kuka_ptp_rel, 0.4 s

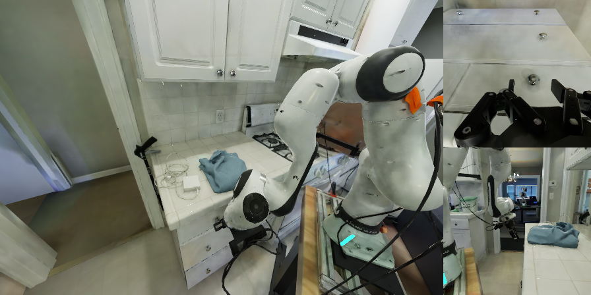R joints 5 27 26 -134 -77 142 129, 452 217 -74, 34 -30 -89, 53 84 -8, 60. Camera 317 564 527, 40 -77 -50, -87 -49 6

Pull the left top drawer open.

PTP_REL {A1 0.65, A2 0.78, A3 -0.57, A4 0.22, A5 -1.25, A6 -0.11, A7 1.41}
GRIP(59.6)
